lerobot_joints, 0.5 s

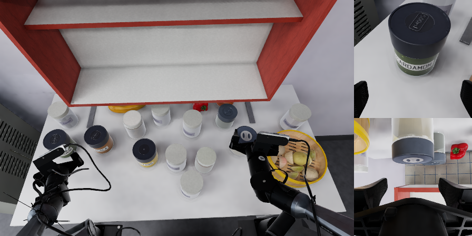R joints 38 64 -19 87 -44 -52, 293 -262 160, 88 -17 -44, 20 98 2, 100. L joints 28 67 -10 -3 -16 -4, 242 427 99, 69 39 -61, 51 -86 3, 98. Camera -5 1 803, 51 -1 -86, -3 -100 -1
{"right_j1.pos": 38.4, "right_j2.pos": 64.1, "right_j3.pos": -18.7, "right_j4.pos": 86.6, "right_j5.pos": -44.3, "right_j6.pos": -52.0, "right_grip.pos": 100, "left_j1.pos": 28.3, "left_j2.pos": 67.1, "left_j3.pos": -9.7, "left_j4.pos": -3.0, "left_j5.pos": -16.4, "left_j6.pos": -3.9, "left_grip.pos": 99}

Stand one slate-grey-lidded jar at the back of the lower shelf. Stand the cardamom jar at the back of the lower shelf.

{"right_j1.pos": 38.4, "right_j2.pos": 64.4, "right_j3.pos": -18.8, "right_j4.pos": 86.0, "right_j5.pos": -44.4, "right_j6.pos": -52.0, "right_grip.pos": 100, "left_j1.pos": 27.6, "left_j2.pos": 83.5, "left_j3.pos": -2.8, "left_j4.pos": -1.9, "left_j5.pos": -50.8, "left_j6.pos": -3.8, "left_grip.pos": 100}
